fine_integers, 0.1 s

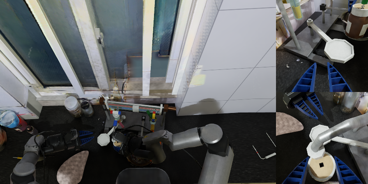R 342 99 143, 28 65 -71, 92 -40 0, 48. L 398 256 90, 30 -88 -37, -95 -33 0, 21. Camera 45 -24 1316, 45 1 -89, -1 -100 -2
34232,9911,14264,-21489,-14093,-8832,4786,39781,25586,8987,17676,-12636,11972,2063

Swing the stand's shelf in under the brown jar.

34227,9997,14849,-21472,-14100,-8865,427,39796,25573,9005,17675,-12636,11973,2187
